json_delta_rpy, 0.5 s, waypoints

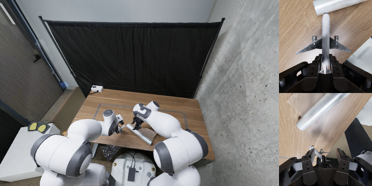R 407 13 188, -18 52 -83, -95 -31 0, 50. L 376 171 124, 7 -5 -100, -76 -65 -2, 16. Camera -90 -57 1151, 69 4 -72, 9 -100 3

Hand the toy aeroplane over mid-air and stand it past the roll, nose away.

{"right": {"position": {"x": -3.3, "y": -1.6, "z": 3.1}, "rotation": {"roll": -0.3, "pitch": -0.2, "yaw": -0.2}}, "left": {"position": {"x": 10.8, "y": 18.1, "z": -35.3}, "rotation": {"roll": -0.9, "pitch": 0.4, "yaw": 26.2}, "grip": 0.01}}
